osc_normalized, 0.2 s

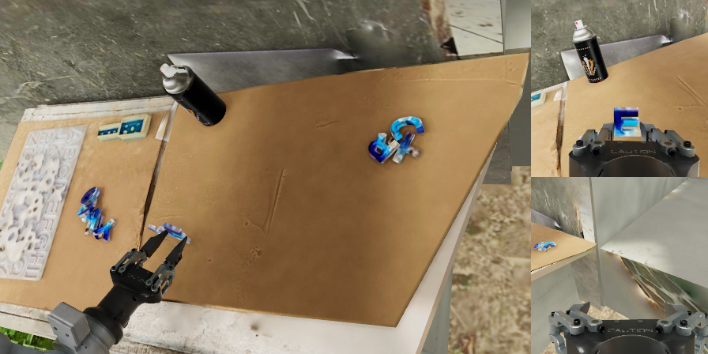R 296 -557 223, 70 41 -58, 51 -86 1, 101. L 322 326 55, 87 -10 -48, -24 -94 -23, 37. Camera 175 -202 704, 33 47 -82, 18 -88 -44

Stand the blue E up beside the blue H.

[0.000, 0.000, 0.000, 0.000, 0.000, 0.000, -1.00, -0.035, 0.014, -0.011, -0.081, -0.064, 0.083, 0.48]
